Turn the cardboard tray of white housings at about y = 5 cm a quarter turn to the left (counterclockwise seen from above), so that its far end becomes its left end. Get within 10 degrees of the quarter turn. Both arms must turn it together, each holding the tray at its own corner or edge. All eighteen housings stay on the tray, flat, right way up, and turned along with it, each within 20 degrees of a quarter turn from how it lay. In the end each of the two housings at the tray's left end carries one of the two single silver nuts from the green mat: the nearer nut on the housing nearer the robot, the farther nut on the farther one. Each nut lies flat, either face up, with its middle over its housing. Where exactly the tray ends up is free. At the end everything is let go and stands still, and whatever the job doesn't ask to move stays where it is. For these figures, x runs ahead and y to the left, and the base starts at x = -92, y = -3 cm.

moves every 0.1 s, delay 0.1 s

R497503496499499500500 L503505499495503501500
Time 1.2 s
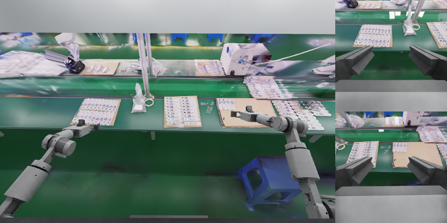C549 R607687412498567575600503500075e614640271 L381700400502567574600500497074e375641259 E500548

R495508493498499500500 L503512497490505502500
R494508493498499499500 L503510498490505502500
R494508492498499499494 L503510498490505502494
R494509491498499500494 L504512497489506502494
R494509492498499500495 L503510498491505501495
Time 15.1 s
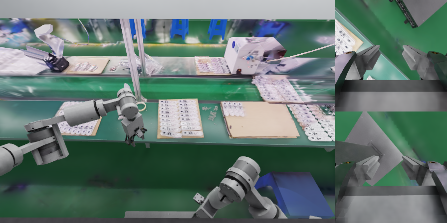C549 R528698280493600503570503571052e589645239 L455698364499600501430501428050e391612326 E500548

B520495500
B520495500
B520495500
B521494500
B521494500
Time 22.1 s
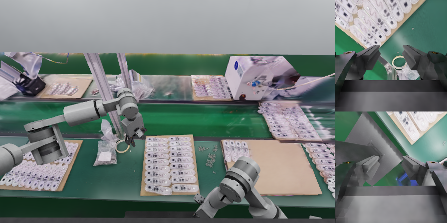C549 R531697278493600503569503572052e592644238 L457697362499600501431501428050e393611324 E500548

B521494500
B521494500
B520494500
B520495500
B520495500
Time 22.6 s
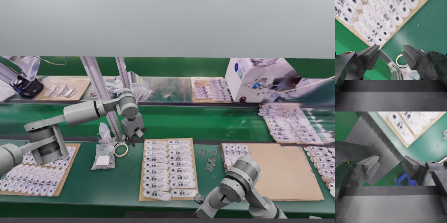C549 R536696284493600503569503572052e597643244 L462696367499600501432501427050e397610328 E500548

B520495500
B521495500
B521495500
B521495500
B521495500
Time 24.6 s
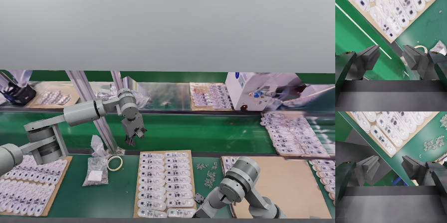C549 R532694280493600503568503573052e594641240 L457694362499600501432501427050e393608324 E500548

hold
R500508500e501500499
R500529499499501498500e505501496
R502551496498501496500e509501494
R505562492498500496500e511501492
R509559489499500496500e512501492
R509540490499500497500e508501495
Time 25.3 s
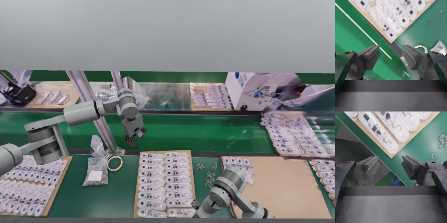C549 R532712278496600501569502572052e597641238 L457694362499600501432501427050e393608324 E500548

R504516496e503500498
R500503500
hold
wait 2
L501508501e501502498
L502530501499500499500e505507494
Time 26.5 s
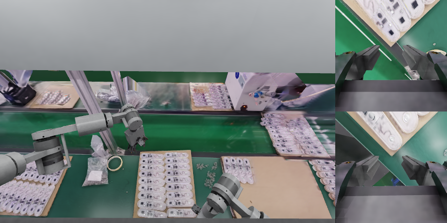C549 R535722276499600500569501572052e599641237 L455719364500600500432500427050e398613318 E500548

L500503500
hold
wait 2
R499502502 L502502499
R498505503 L504503500
R497505503 L505504500
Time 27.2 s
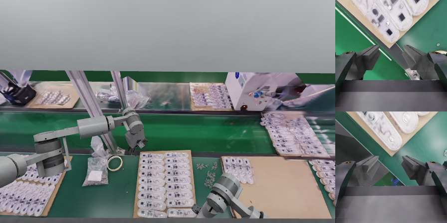C549 R535723276499600500569501572052e599641237 L455722363499600501431500427050e400614317 E500548

R498503502e505503513 L503502500
R499503501e508504515 L502503499
R501505502 L501505500
R501505500 L500505500
R500504500 L500504500
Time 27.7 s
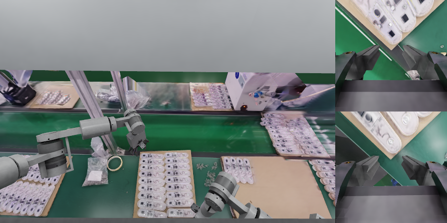C549 R534725277500600500569500572052e600642241 L456724363499600501431500427050e402615317 E500548

R500504500e505502509 L500504500
R500503500e506502511 L500503500
R501503501 L500503499
R500503500 L500504500
R500504500 L500504500
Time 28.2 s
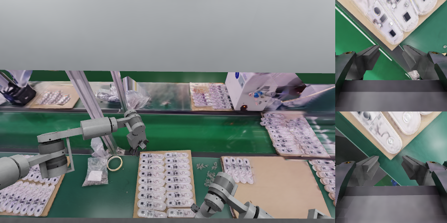C549 R534727277500600500569500572052e602643244 L456725364499600501431500427050e403615316 E500548

R500504500 L500504500
R500503500e505502510 L500504500
R500503500e506502511 L501504499
R500504501 L500504499
R500504500 L500504500
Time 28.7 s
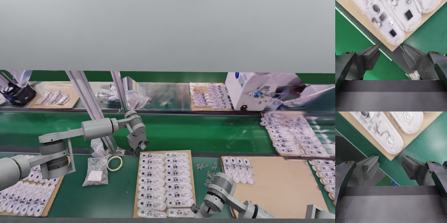C549 R534728277500600500569500572052e603643247 L457727364499600502431501427050e404615316 E500548

R500503500 L500503500
hold
Re502501505
Re502501505
hold
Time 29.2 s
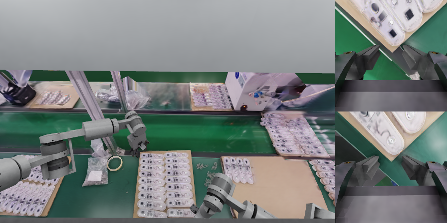C549 R534729277499600500569500572052e603643248 L457728364499600501431500427050e405615316 E500548

hold
hold
R500500500500500500495 L500500500500499500495
R500500500500500500495 L501500499500499500495
R500500500500500500491 L500501499500500500491
R500500500500500500491 L500500500500500500491
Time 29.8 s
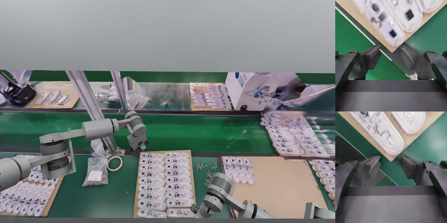C549 R534729277499600500569500572046e604643248 L457728364499600501432500427045e405615316 E500548

R500500500500500500491 L500500500500500500491
R500500500500500500491 L500500500500500500491
R500501500500500500491 L500500500500499500491
R500501500500500500491 L501500500500500500491
R501500500500500500491 L500501500500500500491
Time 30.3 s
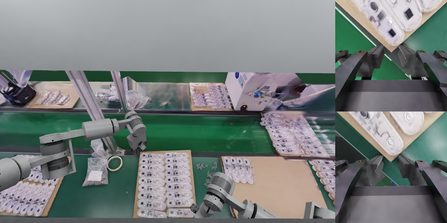C549 R534729278500600500569500572031e604643248 L456728364499600501432500427030e405615316 E500548

R501500500500500500491 L500501500500500499491
R501500500500500500495 L500500500500500500495
R500500500500500500491 L500500500500500500495
R498500502500500500491 L502500498500500500495
R497500503500500500495 L503500497500500500506
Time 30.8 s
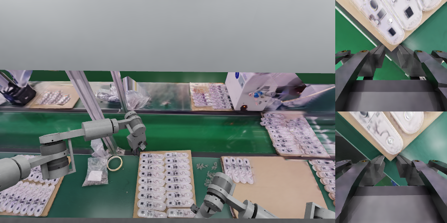C549 R534729277500600500569500572026e604643248 L456728364499600502432500427027e404615316 E500548

R497500504500500500495 L503500496
R497500504500500500495 L504500496
R497500503501500500506 L503500496
R497496503502500502500e506501507 L502496497498500499500
R497493503502500503500e510501506 L502492497497500497500
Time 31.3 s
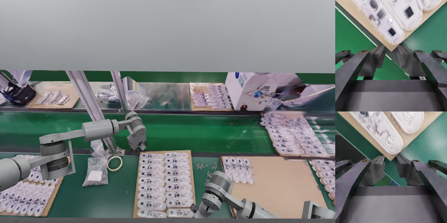C549 R534728277501600499569500572025e603643249 L456728363498600502432500427027e404615315 E500548

R498492503503499503500 L503490497497500497500
R497490504504500503500 L502491498497500497500
R498494503 L503495498
R498498503 L502498498
R497500503 L502500497
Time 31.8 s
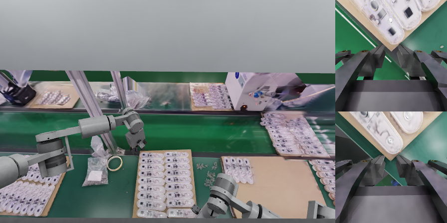C549 R534726277498600502569500572025e607643249 L456724363501600498432500427027e401614317 E500548

R497500503 L503500498
R498499503 L502500498
R498499504 L502500498
R497499503 L503500498
R497499503 L503500498
R497499503 L502500498
R497499503 L502500497
R498499503 L502500498
R498500503 L502500498
R497500503 L502500498
R500498506500497501500 L499499494500498500500
R504497509500495501500 L496498491500495500500
R506497512501494501500 L493499489499494499500
R506498513501493501500 L492500488499493499500
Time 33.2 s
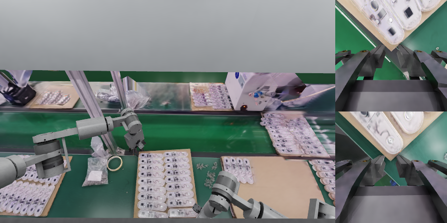C549 R536725278498600501566501575025e608643251 L454724361501600499435500424027e398616316 E500548

R506499514501493501500 L491501488500493500500
R506499514501493501500 L492501487500493500500
R506498514501493501500 L493500487499493499500
R505498514501493501500 L493500487499493499500
R504499513501493501500 L493500487500493500500
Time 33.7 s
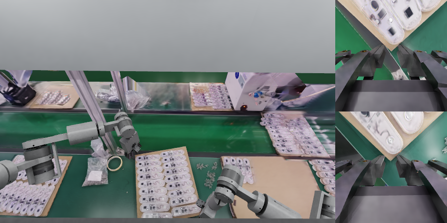C549 R541725283497600501555501583025e614643257 L449724356502600499446500416027e389619312 E500548

R505499514501493501500 L494500486500493500500
R504499515501493501500 L494500486499493499500
R504498515501493501500 L494500486499493499500
R503498515501493501500 L495500486500493499500
R503499515501493501500 L495501486500494500500
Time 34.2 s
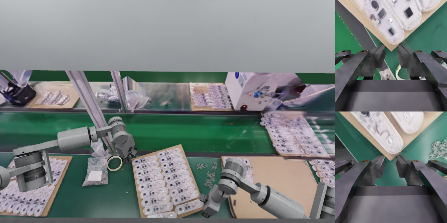C549 R545725290497600501544500590025e618643263 L445724349502600499457500410027e383622308 E500548

R502499515501493501500 L495501486500494500500
R502499515500493501500 L496500486500493499500
R502499515500493501500 L497500486499493499500
R501498515501494501500 L497500485499493499500
R501498516501494501500 L497500485500493499500
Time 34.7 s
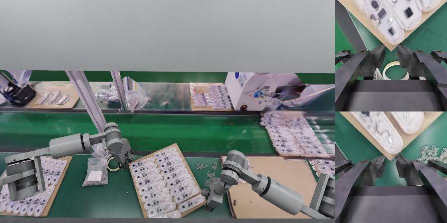C549 R549725296498600500532500595025e621641270 L441724342502600500469500405027e378625302 E500548

R501499516501493501500 L497500485500493499500
R500499515501493502500 L498500486500494500500
R499498515500493502500 L498500486500494500500
R499498516500493501500 L499499485500493499500
R499499516501493501500 L499500484499493499500
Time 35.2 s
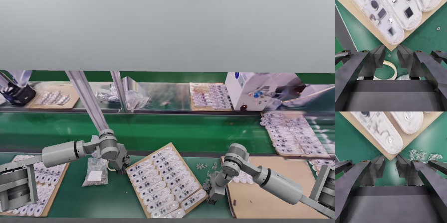C549 R551725303497600500519501598025e623640276 L439724335501600500482501402026e374628296 E500548

R499499515501494501500 L500500485500494499500
R498499515501494501500 L501500486500494499500
R497498515500493501500 L501500485500493499500
R497498515500493502500 L500500485500493499500
R497499515501493502500 L501500485500494499500
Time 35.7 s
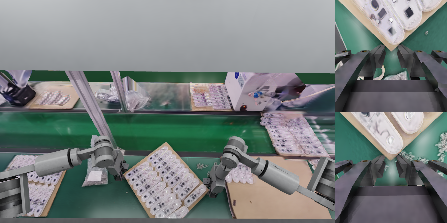C549 R552725310498600500508501600025e624638282 L437724328501600501494501400026e371631290 E500548

R497499515501493501500 L502500485500494499500
R496498515500493501500 L502500485500493499500
R495498515500493501500 L502499485500493499500
R496499514500494501500 L503499486500494499500
R495499515501493501500 L504500486500494499500
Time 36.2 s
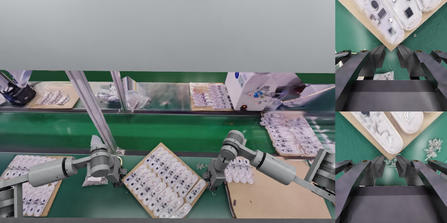C549 R553725318498600499494501600025e624636289 L436725320501600501508501400026e369633282 E500548

R494499515501493502500 L504500486500493499500
R494498515500493502500 L504500485500493499500
R495498514500493501500 L504499486500494499500
R493499514500493501500 L505499486500494499500
R493499514500493501500 L505500486500493499500
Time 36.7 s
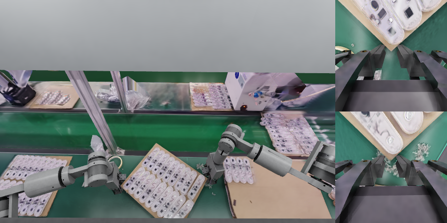C549 R553725325498600499481501598025e622634294 L437725312501600502521501402026e369636275 E500548

R492499514500493501500 L506500486500493499500
R492499513500494502500 L506499487500494499500
R492498513500494502500 L506499487500494499500
R491499513500493501500 L507499487500493499500
R491499513500493501500 L507500486500493499500
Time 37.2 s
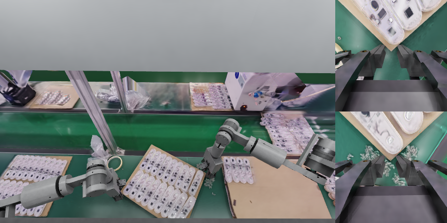C549 R551725333498600498469501595025e620631300 L438725305501600502533501406026e371637268 E500548

R491498512500493501500 L507500487500493499500
R490498512500493502500 L508499488501493499500
R489499513500493502500 L508499487501493499500
R489499512500493501500 L508499487500493499500
R489499511500493501500 L508499489500493499500
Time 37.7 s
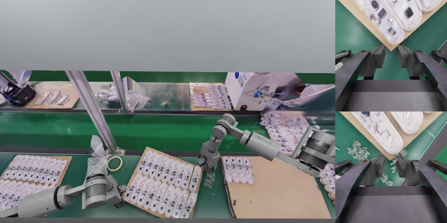C549 R549725339498600498458501591025e616629305 L440725298501600502544501410026e373639261 E500548

R489499511500493501500 L509500489501493499500
R489499511500493501500 L510500489501493499500
R488499511500493501500 L510499489500493499500
R488499510500493502500 L509499490500493499500
R487498510500493502500 L510499490501493499500
